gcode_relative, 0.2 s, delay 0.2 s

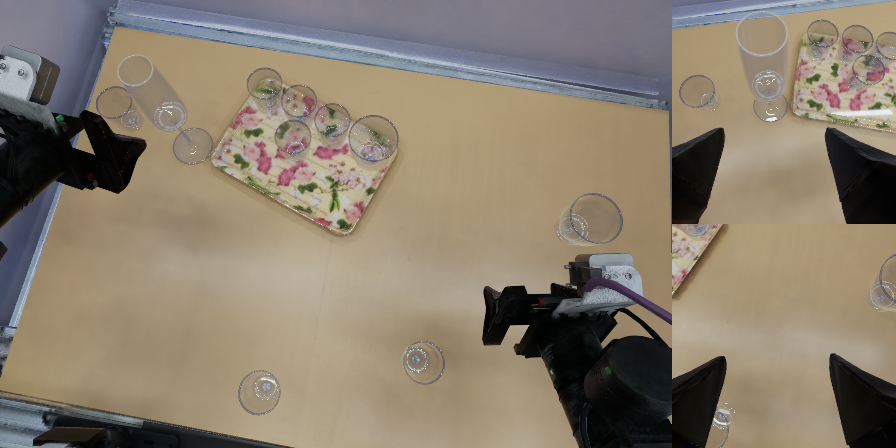R 324 -240 208, 84 17 -52, 20 -98 -1, 83. L 428 316 256, 88 -17 -44, -17 -98 3, 82. Camera 234 -11 757, 24 4 -97, 16 -99 0

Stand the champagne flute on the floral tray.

T2 G91 G1 X5.0 Y1.1 Z-3.9 A0.2 B-0.2 C0.0 S83.4
